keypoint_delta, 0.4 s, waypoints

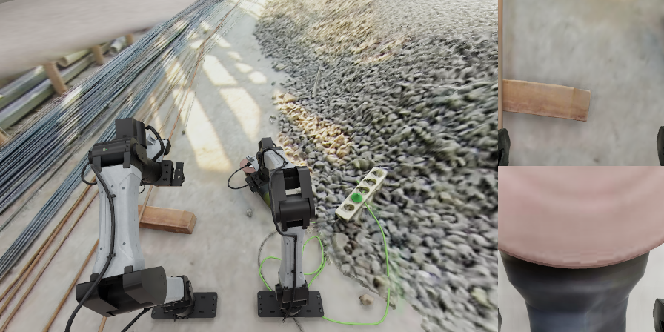R 33 765 565, -16 96 23, 84 0 55, 97. L -265 515 405, 1 89 46, 100 -1 -1, 98. Camera 821, -2 75 66, 100 3 0

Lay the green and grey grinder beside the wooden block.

R504525494507503480513506486 L500500500505500500496500500
